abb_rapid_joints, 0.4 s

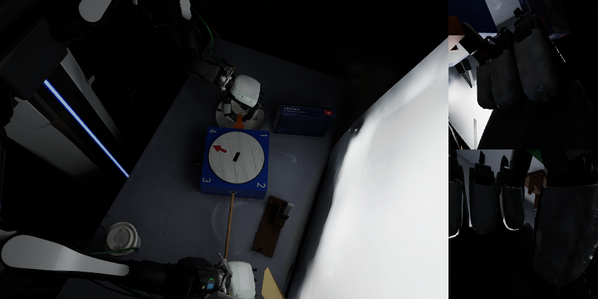R joints -22 -77 104 36 -17 -101, 552 -213 54, -36 32 -87, -91 -33 25, 16, tips 44 94 69, 47 52 74, 26 77 10, 41 75 -2, 54 74 -18. L joints 40 -43 36 -82 -57 105, 391 231 111, 25 -67 -70, 94 35 0, 15, tips 40 -91 73, 40 -49 76, 23 -72 14, 36 -75 1, 53 -72 -12. Camera 560 -223 948, -18 37 -91, 90 44 0
T_ROB_R: MoveAbsJ [-21.6,-76.5,103.5,35.9,-17.5,-100.7], vmax, fine, tool0;
T_ROB_R: g_MoveTo 15.5;
T_ROB_R: Set_thumb [44.2,94.2,68.9];
T_ROB_R: Set_index [47.0,52.4,74.1];
T_ROB_R: Set_middle [25.6,77.5,10.5];
T_ROB_R: Set_ring [41.0,74.8,-2.4];
T_ROB_R: Set_little [54.0,73.6,-18.2];
T_ROB_L: MoveAbsJ [40.0,-43.1,35.5,-82.0,-56.5,104.7], vmax, fine, tool0;
T_ROB_L: g_MoveTo 15.0;
T_ROB_L: Set_thumb [39.8,-90.9,72.9];
T_ROB_L: Set_index [39.5,-49.2,75.8];
T_ROB_L: Set_middle [23.4,-72.4,14.5];
T_ROB_L: Set_ring [36.4,-74.7,0.7];
T_ROB_L: Set_little [52.6,-72.3,-11.8];

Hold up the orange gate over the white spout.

T_ROB_R: MoveAbsJ [-21.7,-76.0,100.2,29.1,-15.8,-93.6], vmax, fine, tool0;
T_ROB_R: g_MoveTo 0.0;
T_ROB_R: Set_thumb [44.2,94.3,68.9];
T_ROB_R: Set_index [47.0,52.3,74.2];
T_ROB_L: MoveAbsJ [40.0,-43.0,35.4,-82.1,-56.5,104.8], vmax, fine, tool0;
T_ROB_L: g_MoveTo 0.0;
T_ROB_L: Set_thumb [39.8,-91.0,72.9];
T_ROB_L: Set_index [39.5,-49.1,75.8];
